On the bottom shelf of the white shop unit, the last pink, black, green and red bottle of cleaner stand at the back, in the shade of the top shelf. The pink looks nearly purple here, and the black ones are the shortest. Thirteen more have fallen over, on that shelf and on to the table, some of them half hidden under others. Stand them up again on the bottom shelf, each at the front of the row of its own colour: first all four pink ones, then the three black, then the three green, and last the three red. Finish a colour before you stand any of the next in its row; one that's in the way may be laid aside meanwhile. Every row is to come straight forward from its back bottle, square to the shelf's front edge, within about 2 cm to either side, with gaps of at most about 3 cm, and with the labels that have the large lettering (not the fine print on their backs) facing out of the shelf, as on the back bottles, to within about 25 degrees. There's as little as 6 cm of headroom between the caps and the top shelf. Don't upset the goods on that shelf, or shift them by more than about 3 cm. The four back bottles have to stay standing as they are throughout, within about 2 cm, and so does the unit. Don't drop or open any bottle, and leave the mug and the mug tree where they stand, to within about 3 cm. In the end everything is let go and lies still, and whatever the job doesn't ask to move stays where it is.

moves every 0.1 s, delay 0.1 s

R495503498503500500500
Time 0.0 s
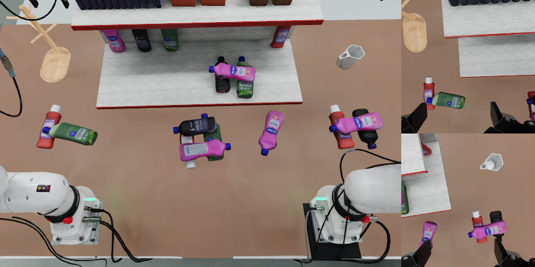C569 R646637407503600494599496490088e638597296 L387639402497600498600503501088e375596290

R491506495505501500500
R481513489511501500500
R472517481515501500500
R464520471517500499500
R460522462518499499500
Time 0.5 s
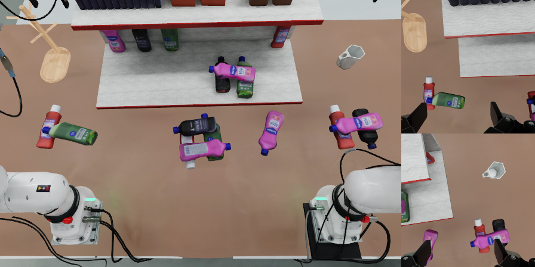C569 R643641409504600504599497490088e637595290 L387639402497600498600503501088e375596290

R460524459517497499500
R462526459516496498500
R464528461515494497500
R465528464514493497500
R466527466512491496500
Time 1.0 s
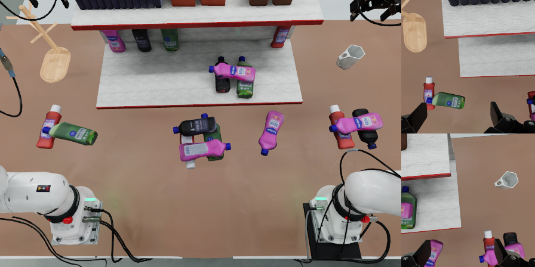C569 R628649400505597523600496497088e634594266 L387639402497600498600503501088e375596290

R467526468511490496500
R468524469510488496490
R469523470509486495490
R470522470508484495491
R470522471507483494500
